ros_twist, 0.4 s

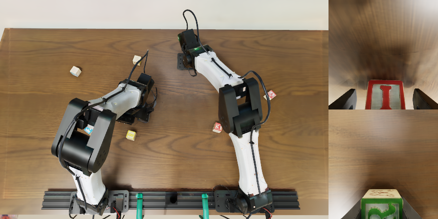R 564 -80 14, 46 -1 -89, -3 -100 0, 30. L 325 202 18, 6 46 -88, -99 12 -1, 54. Camera 68 33 790, 34 -1 -94, 0 -100 1

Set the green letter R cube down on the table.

right_twist: {linear: {x: 0.000, y: -0.002, z: 0.000}, angular: {x: 0.00, y: 0.00, z: 0.00}}
right_gripper: {position: 0.018}
left_twist: {linear: {x: 0.002, y: -0.001, z: 0.001}, angular: {x: 0.00, y: 0.00, z: 0.00}}
left_gripper: {position: 0.054}
